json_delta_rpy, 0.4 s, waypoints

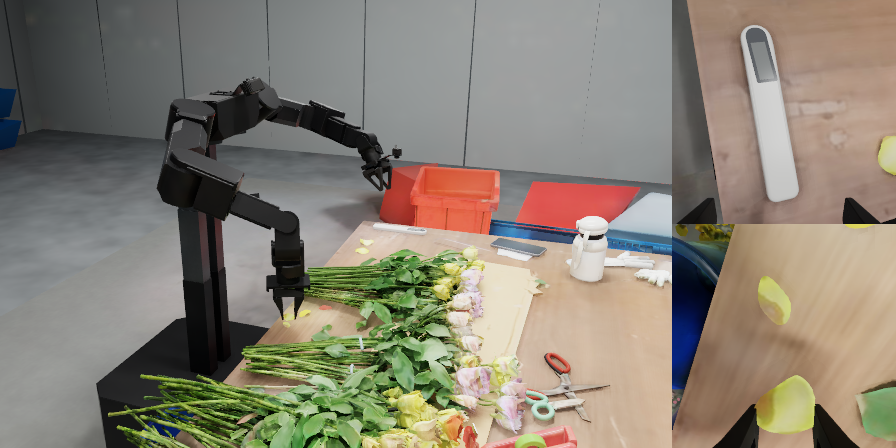R 405 -471 53, 0 -1 -100, 91 42 0, 26. L 418 323 147, 46 -24 -85, -18 -97 17, 59. Camera 973 -1739 788, -31 89 -34, 94 33 0

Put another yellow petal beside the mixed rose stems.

{"right": {"position": {"x": -2.3, "y": 132.2, "z": 46.6}, "rotation": {"roll": 3.2, "pitch": 0.0, "yaw": -16.1}, "grip": 0.24}, "left": {"position": {"x": 0.1, "y": -0.1, "z": 0.0}, "grip": 0.60}}
